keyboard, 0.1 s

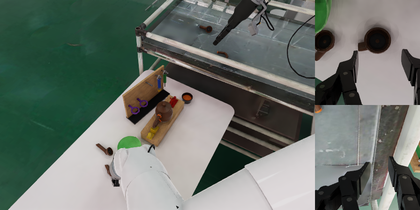R 287 615 861, -42 90 6, -43 -14 -89, 23. L -182 859 311, -31 91 26, 3 29 -96, 51. Camera 928, 0 79 61, 100 0 0

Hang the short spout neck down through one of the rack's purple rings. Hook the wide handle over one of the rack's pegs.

R> d12 f7 w11 i1 q1 l1
